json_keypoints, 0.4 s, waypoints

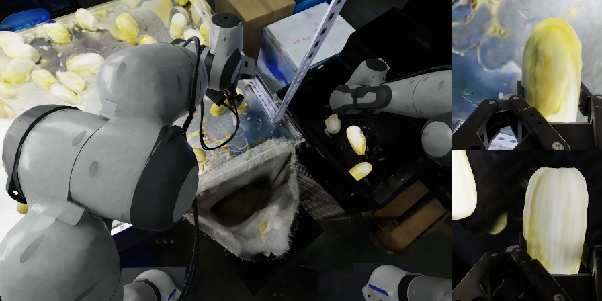R 680 -365 -108, 0 0 -100, 4 100 0, 56. L 626 127 104, 0 0 -100, 75 66 0, 55. Camera 132 140 830, 38 -1 -92, -2 -100 0
{"right": {"points": [679.3, -365.8, 12.5, 678.3, -403.2, -107.7, 681.4, -327.5, -107.4]}, "left": {"points": [626.1, 128.0, 224.1, 654.7, 152.5, 104.1, 598.3, 102.4, 104.1]}}

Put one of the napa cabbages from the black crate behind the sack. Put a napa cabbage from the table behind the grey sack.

{"right": {"points": [678.0, -365.2, 20.5, 677.2, -382.9, -99.5, 678.5, -347.7, -99.5]}, "left": {"points": [624.7, 130.3, 234.1, 637.7, 141.1, 114.0, 611.3, 117.9, 114.2]}}
